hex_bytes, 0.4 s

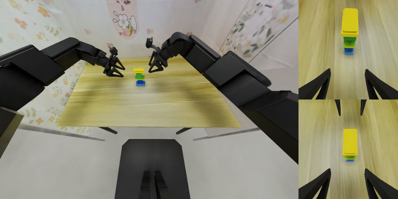R 7 315 392, -67 74 -1, 1 2 100, 57. L -164 354 400, 74 67 0, 0 0 -100, 60. Base. Camera 466, 0 86 50, 100 0 0

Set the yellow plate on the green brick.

7D27F57968008008006B180080080080080080066F800800800
